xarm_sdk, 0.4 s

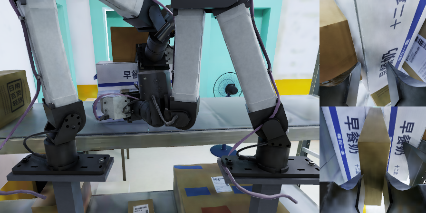R 233 68 99, 90 43 -7, 6 3 100, 25. L 329 90 190, 82 21 -53, -51 -12 -85, 43. Camera -413 -2 280, 95 3 -30, 3 -100 -1
right.set_servo_cartesian([233.3, 68.0, 98.9, 93.9, -0.2, 115.8])
right.set_gripper_position(249)
left.set_servo_cartesian([329.0, 89.9, 190.5, -121.7, 0.3, -76.0])
left.set_gripper_position(418)

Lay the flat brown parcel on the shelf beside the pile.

right.set_servo_cartesian([181.8, 45.3, 106.9, 94.9, 0.3, 118.8])
right.set_gripper_position(0)
left.set_servo_cartesian([328.1, 90.1, 185.9, -122.8, 0.7, -75.9])
left.set_gripper_position(406)
